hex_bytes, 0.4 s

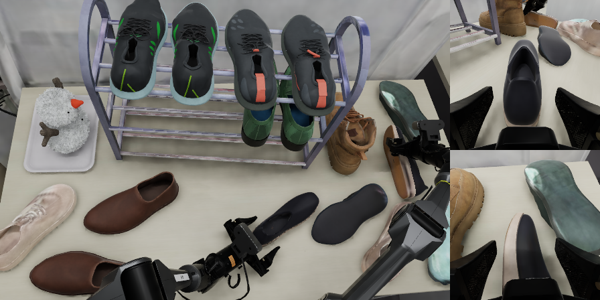R 636 980 533, -10 72 69, 99 5 9, 86. L 191 1005 240, 75 36 55, 59 0 -81, 92. Camera 1046, 8 90 44, 100 -9 0

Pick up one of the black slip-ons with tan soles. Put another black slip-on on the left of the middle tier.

7B37FB8897E67F88032677957FC86C800800800175
